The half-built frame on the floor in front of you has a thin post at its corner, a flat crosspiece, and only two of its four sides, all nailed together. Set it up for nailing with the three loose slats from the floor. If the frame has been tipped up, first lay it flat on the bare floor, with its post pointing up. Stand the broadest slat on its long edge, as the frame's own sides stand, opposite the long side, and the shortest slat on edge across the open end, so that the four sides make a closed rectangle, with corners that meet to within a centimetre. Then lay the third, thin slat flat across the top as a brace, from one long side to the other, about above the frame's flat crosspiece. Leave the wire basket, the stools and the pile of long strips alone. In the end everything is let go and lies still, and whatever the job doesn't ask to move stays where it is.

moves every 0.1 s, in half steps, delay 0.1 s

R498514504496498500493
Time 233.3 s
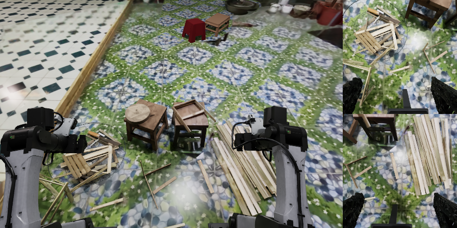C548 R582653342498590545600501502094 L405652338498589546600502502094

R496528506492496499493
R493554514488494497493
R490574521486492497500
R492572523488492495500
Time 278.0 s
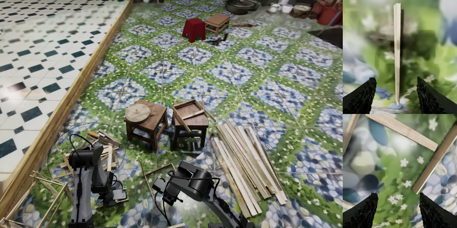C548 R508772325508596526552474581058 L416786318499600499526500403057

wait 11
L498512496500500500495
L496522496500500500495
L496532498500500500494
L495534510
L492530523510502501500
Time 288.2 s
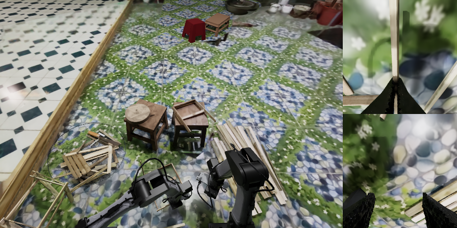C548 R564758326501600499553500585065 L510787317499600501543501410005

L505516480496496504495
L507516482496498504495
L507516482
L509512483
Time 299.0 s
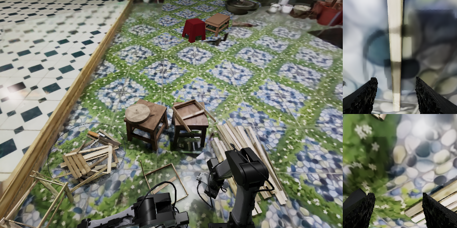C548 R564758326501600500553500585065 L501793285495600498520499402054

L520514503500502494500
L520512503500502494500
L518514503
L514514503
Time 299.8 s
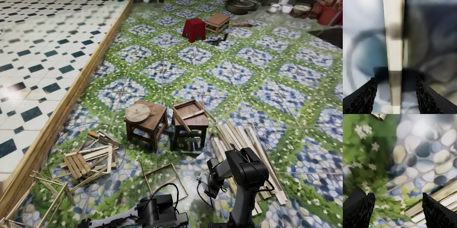C548 R564758326501600500553500585065 L501799285496600499521499402054

L514502503
L514502503
L514502501
L514502501
L510502501
L506502500
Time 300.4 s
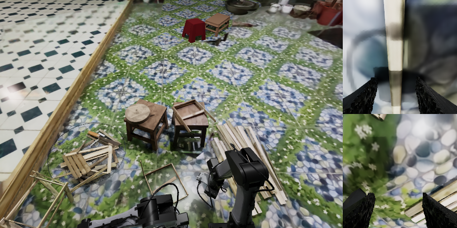C548 R564758326501600500553500585065 L502799285497600499521499402054

hold
hold
L502502500500502498460
L502502498498502498460
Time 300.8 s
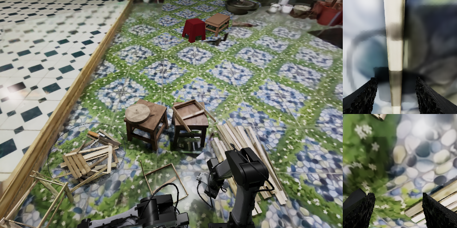C548 R564758326501600500553500585065 L503799286498600499521500402036

L500502498498502500464
L492502495498502502485
L492502497498502502486
L492502497498500502486
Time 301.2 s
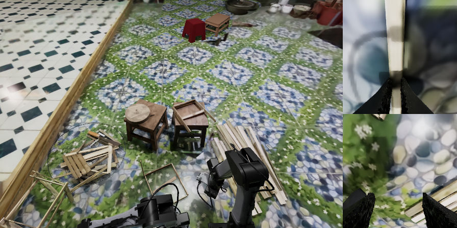C548 R564758326501600500553500585065 L504799286499600500520500402014

L492502497498500502486
L492502497
L492502497
L492502497
L492502497
L492494497
L492488497
L492478499
L490468501
L491444519498494502490
L491420535498490502490
L502408560500486500490
L514402581500484498490
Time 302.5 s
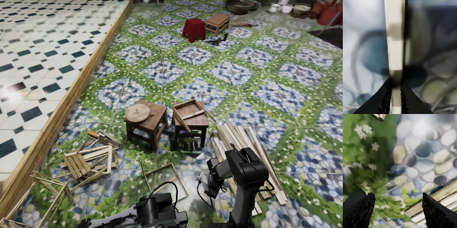C548 R564758326501600500553500585065 L501796288497600499521500402014

L512412583500486498490
L502426582500488500490
L504432585500490500490
L510434589500492498490
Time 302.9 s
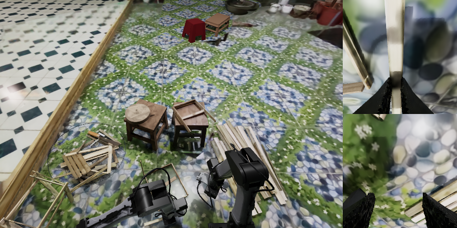C548 R564758326501600500553500585065 L500789301497600499530500405014

L513432597500492498490
L515432599500492496490
L513434597500494498490
L507438595500494498490
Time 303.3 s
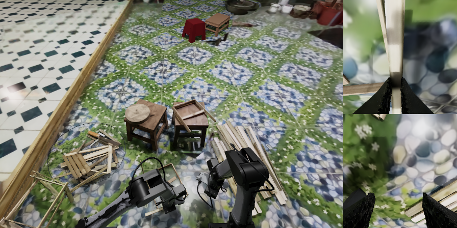C548 R564758326501600500553500585065 L501785316498600499536500407014

L503444592498494500490
L495452590498492502490
L492464588496490502490
L482478583494490506490
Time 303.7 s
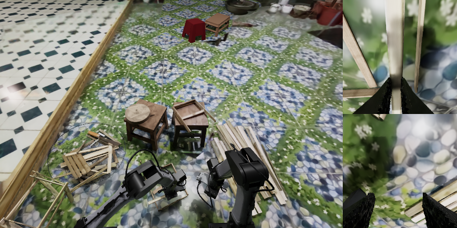C548 R564758326501600500553500585065 L504779333502600502540501408014

L475492570491490507490
L471496538489494509490
L474500528489492507490
L480502525491492507490
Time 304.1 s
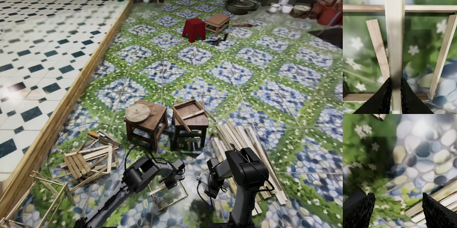C548 R564758326501600500553500585065 L503780343502600502544501410014

L488506529494490506490
L484502529494490504490
L482504521494492504490
L483504511494492504490
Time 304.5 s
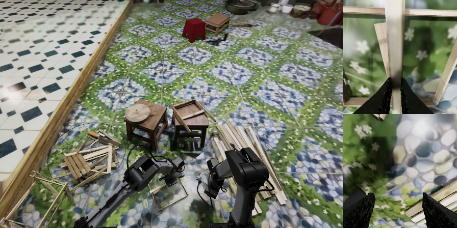C548 R564758326501600500553500585065 L503783348501600502547501412014

L487506507494494504490
L488506503494494504490
L490502505494494502490
L490500503494494502490
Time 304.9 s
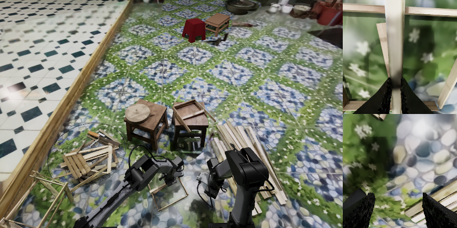C548 R564758326501600500553500585065 L502786349500600501548501412014

L490502503496494502490
L492498503496494502490
L492494503496494502490
L494488506496496500490
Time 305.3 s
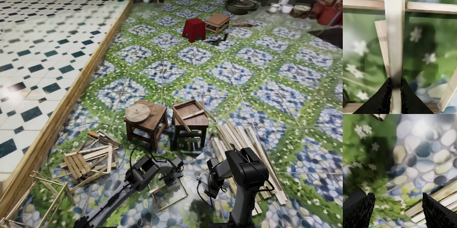C548 R564758326501600500553500585065 L501788348499600500548501412014

L496486506
L496486506496494500490
L496484506496494500490
L496486506
L496488502
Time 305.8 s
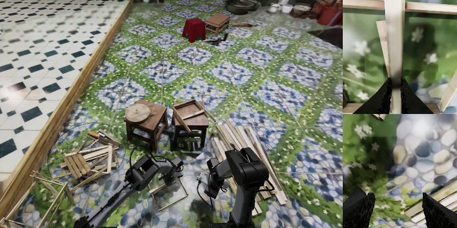C548 R564758326501600500553500585065 L501788349499600500549500413014

L500490500
L504490500
L506490502
L506492502
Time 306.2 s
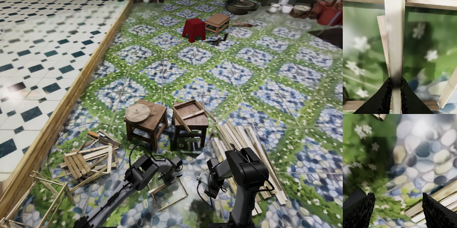C548 R564758326501600500553500585065 L500787349498600498550499413014

L506492504
L506492504
L506492504
L506492504
L506492504
L506492504
L506494504
L506494504
L506494504
L504494504
L504494504
L504494504
L504494502
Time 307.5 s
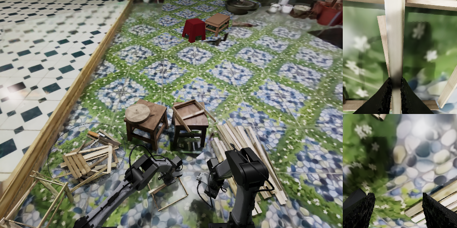C548 R564758326501600500553500585065 L500787349499600498550499414014

L502496502
hold
hold
L498504498
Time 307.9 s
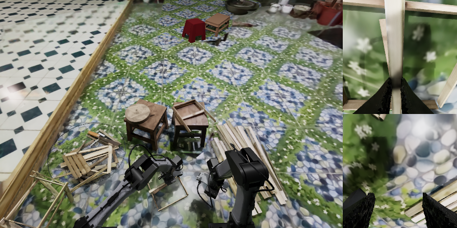C548 R564758326501600500553500585065 L501786349499600498550499414014

L498504498
L500506500
L500510500
L500512502
L502516504
L502518506502500500490
L502524502
L494530498
L494532498
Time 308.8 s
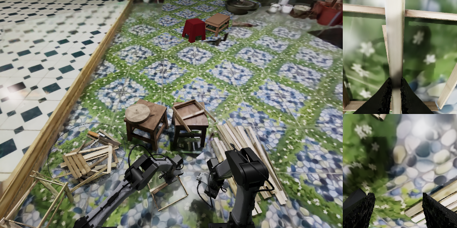C548 R564758326501600500553500585065 L502785351501600500550499414014

L492536497
L490540493
L487544489498500506490
L483548485496500506490
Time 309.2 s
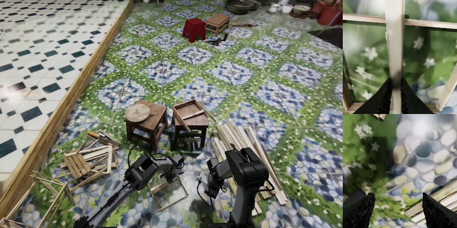C548 R564758326501600500553500585065 L504784353503600502550500414014

L479552482495500508490
L479554484495500508490
L479552484495500508490
L479552482495500508490
L477552482495500508490
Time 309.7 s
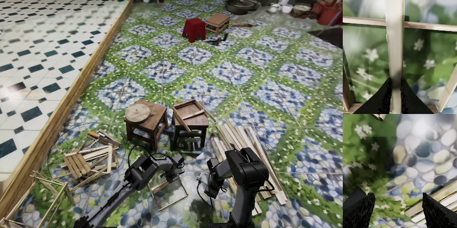C548 R564758326501600500553500585065 L504784353503600502550500414014

L477552482493500508490
L479546484495500508490
L487532489
L494512498
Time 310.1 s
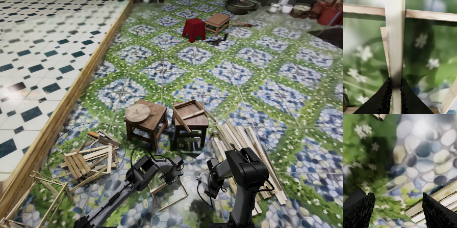C548 R564758326501600500553500585065 L501791350499600498550499414014

L502498504
L504496504
L504496504
L502498504
L502498504
hold
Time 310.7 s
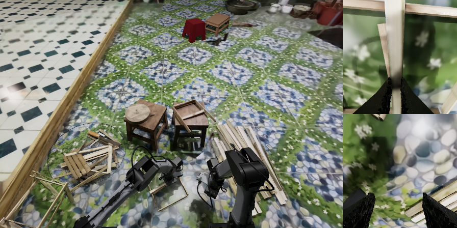C548 R564758326501600500553500585065 L502791350500600499550499414014

hold
hold
L500498500500500500533
L500498500500500500533
L500498500500500500525
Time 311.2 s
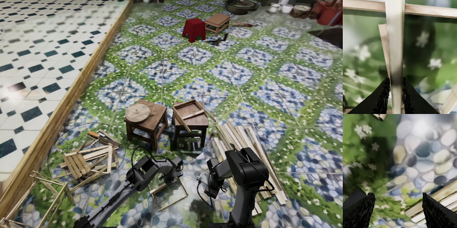C548 R564758326501600500553500585065 L502791350499600499550499414045

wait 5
L504482504
L509464509
L511442511
L511422511
